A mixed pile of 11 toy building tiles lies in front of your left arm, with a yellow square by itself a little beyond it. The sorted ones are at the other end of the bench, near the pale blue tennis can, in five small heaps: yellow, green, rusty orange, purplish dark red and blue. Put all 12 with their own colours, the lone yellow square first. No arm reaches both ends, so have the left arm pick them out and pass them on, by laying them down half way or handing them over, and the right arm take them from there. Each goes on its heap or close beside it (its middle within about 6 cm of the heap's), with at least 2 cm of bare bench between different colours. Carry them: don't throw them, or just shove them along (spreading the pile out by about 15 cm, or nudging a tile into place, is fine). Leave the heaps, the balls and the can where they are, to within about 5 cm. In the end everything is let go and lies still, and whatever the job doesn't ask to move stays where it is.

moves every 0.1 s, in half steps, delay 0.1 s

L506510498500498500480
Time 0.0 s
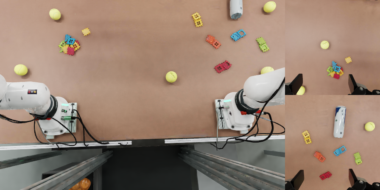C577 R636643434501600496600499501088e632591319 L363638431500599511600500508089e368591306

L512518494498496500480
L547542482496484500481
L581562471494472498500
L628586455492456498500
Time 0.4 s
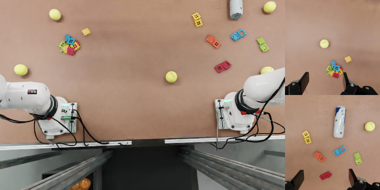C577 R636643434501600496600499501088e632591319 L367642430500600508599499514069e368591306

L656602438490446498500
L657618428490444500500
L645626425492446500500
L600636438496458500500
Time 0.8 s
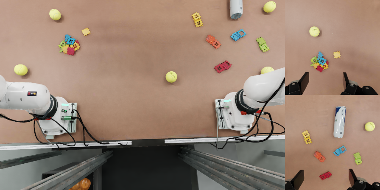C577 R636643434501600496600499501088e632591319 L392660423500600501592500539069e371590305

L564642452498470500500
L527646467500480498500
L507648476502488498500
L501648486502492498500
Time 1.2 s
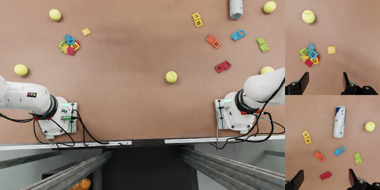C577 R636643434501600496600499501088e632591319 L400682418499600499587501549069e373591305

L500650490
L502646496
L500644500
L500636502
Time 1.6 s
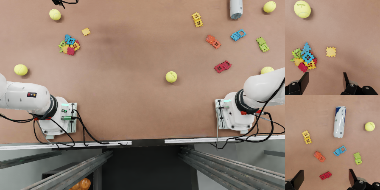C577 R636643434501600496600499501088e632591319 L400705417501600499587500550069e373592310

L498628502
L496618504
L494608504
L492596506
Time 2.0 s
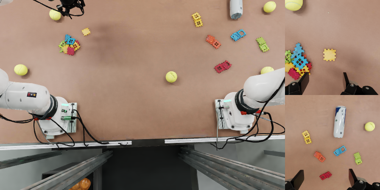C577 R636643434501600496600499501088e632591319 L401724416502600499586499551069e373595319

L492588506
L494576506
L494568506
L496556504
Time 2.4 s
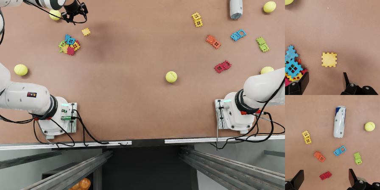C577 R636643434501600496600499501088e632591319 L400735417502600499586499551069e374599326

L496548504
L496536504
L496528504
L496518504
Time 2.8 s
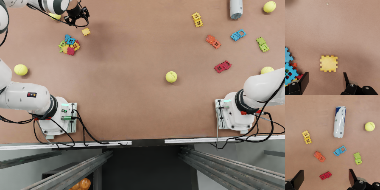C577 R636643434501600496600499501088e632591319 L400743417502600498586499551069e374601331

L496512504
L496508504
L496504504
L498502504
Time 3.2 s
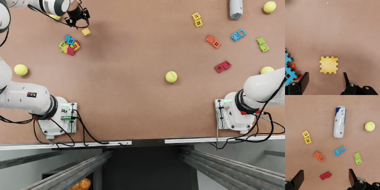C577 R636643434501600496600499501088e632591319 L400745417502600498586499551069e374602332

L498502504
L498502504
hold
hold
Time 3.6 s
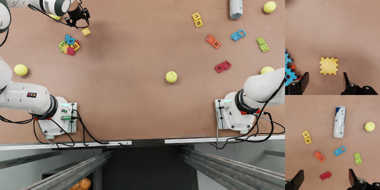C577 R636643434501600496600499501088e632591319 L400745417500600500586500551069e374602332

hold
hold
hold
hold
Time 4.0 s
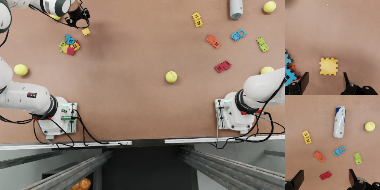C577 R636643434501600496600499501088e632591319 L400745417500600500586500551069e375603332

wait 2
L502508496
L506518494500496500500
L506536494
L506552496
L504560500
L502562502
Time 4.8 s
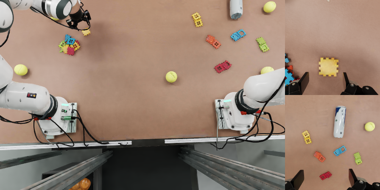C577 R636643434501600496600499501088e632591319 L400751416500600500585500552069e375604335

L502552504
L502540506
L502524510
L502514512
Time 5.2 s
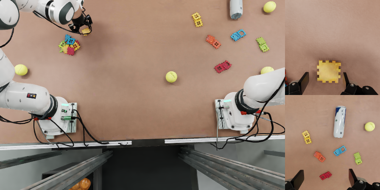C577 R636643434501600496600499501088e632591319 L400758415500600500585500552069e376607338

L501508514
L501506514
L503506514
L503508514
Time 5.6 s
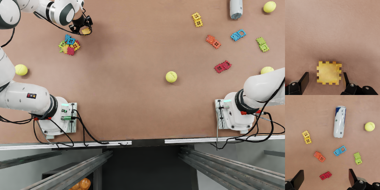C577 R636643434501600496600499501088e632591319 L400759415500600500585500552069e376608339

L503506514
L503506514
L501504514
L501502514
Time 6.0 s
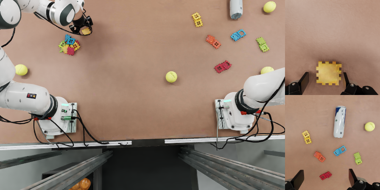C577 R636643434501600496600499501088e632591319 L400760415500600500585500552069e376609340

L501502514
L502502512
L502502508
hold
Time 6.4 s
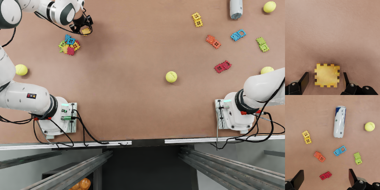C577 R636643434501600496600499501088e632591319 L401760417500600501585499553069e376609340

hold
hold
L498498496
L498496496
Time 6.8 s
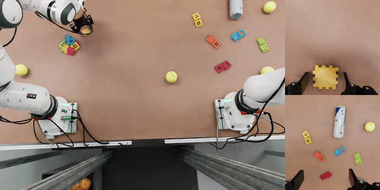C577 R636643434501600496600499501088e632591319 L401760417500600500585500553069e377610341

L498496498
L498496498
hold
hold
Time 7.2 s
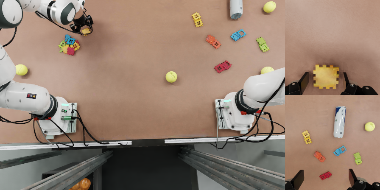C577 R636643434501600496600499501088e632591319 L401760417500600500585500553069e377610341

hold
L500496498500502500460
L500496498500502500460
L500496498500500500460
L500496498500500500460
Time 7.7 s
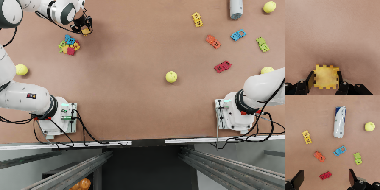C577 R636643434501600496600499501088e632591319 L401760417500600500585500553044e377610341

L500498498500500500460
L500498498500500500460
L500498498500500500460
hold
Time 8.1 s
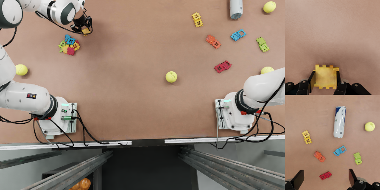C577 R636643434501600496600499501088e632591319 L401760417500600500585500552044e376609340

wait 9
L500492498
L500482498
L506450496
L512422496
L546412488
L579412479
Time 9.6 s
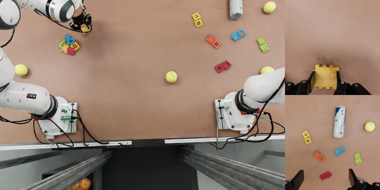C577 R636643434501600496600499501088e632591319 L401753417499600500585501552044e377606337

L623440466500500496490
L658468458
L676492454498502496490
L684506457
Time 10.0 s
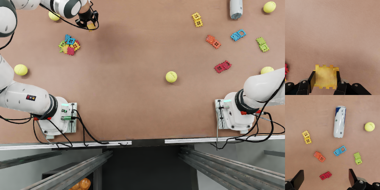C577 R636643434501600496600499501088e632591319 L421744412499600501586501551044e382603331

L683508467498502496490
L685510479498502498490
L685516487498504498490
L687520489
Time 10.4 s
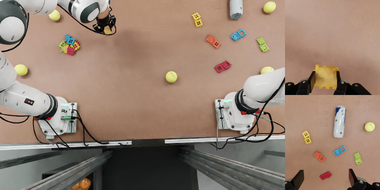C577 R636643434501600496600499501088e632591319 L447742403499600501587500549044e390604329

L690524491
L691524489498502498490
L690530491
L686534491498502498490
